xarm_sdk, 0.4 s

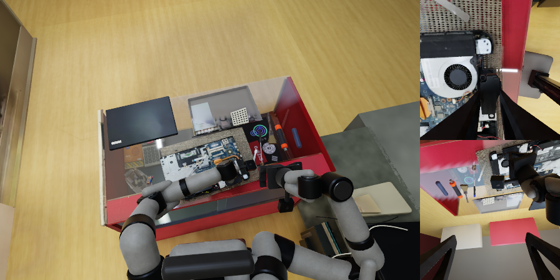R 282 -229 361, 58 8 -81, -6 100 5, 89. L 363 -122 57, 4 -22 -97, -97 -23 2, 25. Camera -15 -18 1162, 47 -1 -88, -5 -100 -2
right.set_servo_cartesian([282.2, -229.2, 360.7, 176.6, 35.4, -178.3])
right.set_gripper_position(839)
left.set_servo_cartesian([363.2, -122.1, 57.2, 179.0, -12.9, -76.3])
left.set_gripper_position(233)

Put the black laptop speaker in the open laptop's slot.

left.set_servo_cartesian([364.8, -121.8, 51.3, 179.8, -12.8, -76.1])
left.set_gripper_position(177)
